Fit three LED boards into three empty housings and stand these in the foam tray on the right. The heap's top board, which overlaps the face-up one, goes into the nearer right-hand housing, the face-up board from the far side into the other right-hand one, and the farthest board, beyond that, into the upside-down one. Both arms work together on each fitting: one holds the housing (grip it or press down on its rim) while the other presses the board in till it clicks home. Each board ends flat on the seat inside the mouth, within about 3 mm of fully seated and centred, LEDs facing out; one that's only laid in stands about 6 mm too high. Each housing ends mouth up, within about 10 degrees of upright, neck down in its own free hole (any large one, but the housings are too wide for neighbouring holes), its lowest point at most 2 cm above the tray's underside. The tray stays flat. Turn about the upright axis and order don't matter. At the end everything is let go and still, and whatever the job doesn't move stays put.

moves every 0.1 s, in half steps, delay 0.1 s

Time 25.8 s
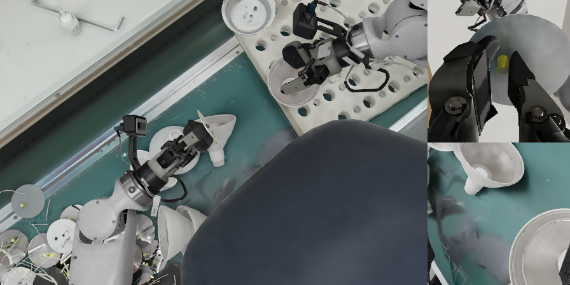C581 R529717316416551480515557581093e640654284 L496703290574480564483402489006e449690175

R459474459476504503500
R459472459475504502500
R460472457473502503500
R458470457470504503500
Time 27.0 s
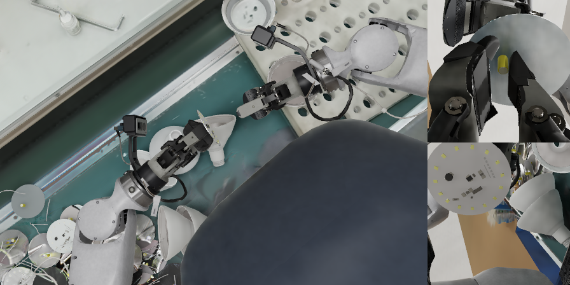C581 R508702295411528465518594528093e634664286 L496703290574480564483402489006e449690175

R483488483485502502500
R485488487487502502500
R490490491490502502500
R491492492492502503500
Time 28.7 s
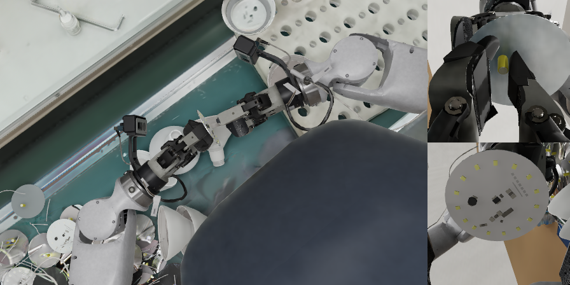C581 R499700289409520464517598511093e629673284 L496703290574480564483402489006e449690175

R480502496
R486504495
R489502498
R489504498
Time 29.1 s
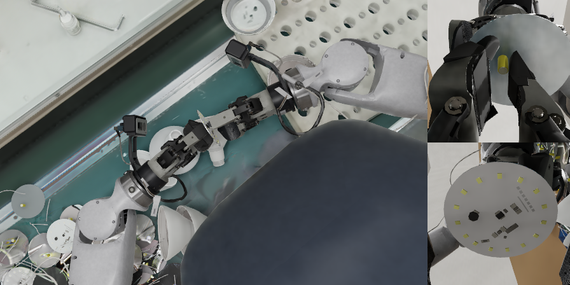C581 R496700287409519464517598510093e627677284 L496703290574480564483402489006e449690175

R486504498
R486502498
R492500501
R497502500501502499473
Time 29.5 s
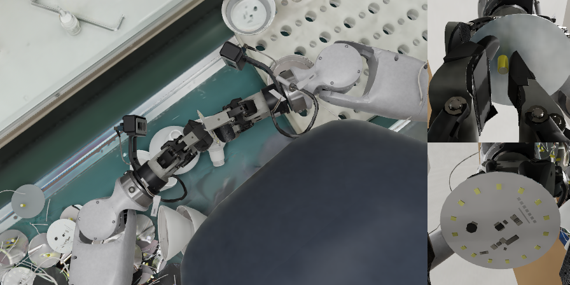C581 R493700287408519464516598510093e625678283 L496703290574480564483402489006e449690175

R499502501501502499473
R501500499500500500482
R501500499500500500490
R501500499500500500490
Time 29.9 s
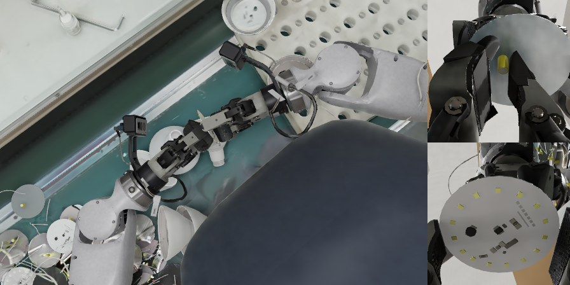C581 R493701287408520466517598511077e625678283 L496703290574480564483402489006e449690175

R501500499500500500490
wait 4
L500500500500500500519
L500500500500500500519
L500500500500500500514
hold
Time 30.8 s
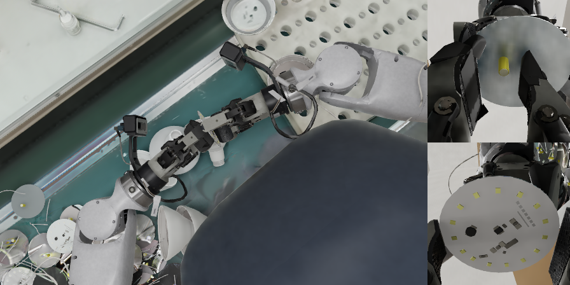C581 R493701287408520465517598511077e626678283 L496703290574480564483402489024e449690175

hold
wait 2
R512498505
R523496510
R536498516504498496490
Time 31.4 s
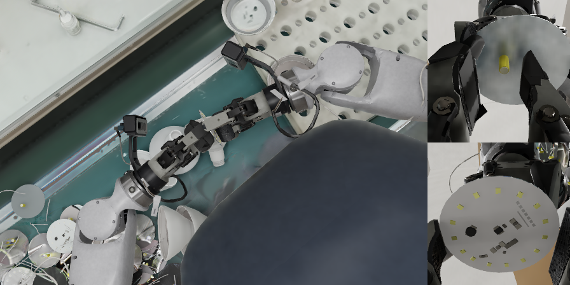C581 R495700288408519465517598510077e627676284 L496703290574480564483402489024e449690175

R544502520508496494490
R544512526516490488490 L507504504501498508500
R541524529523488480490 L513510506500496516500
R538528536527488478490 L523514510499496526500
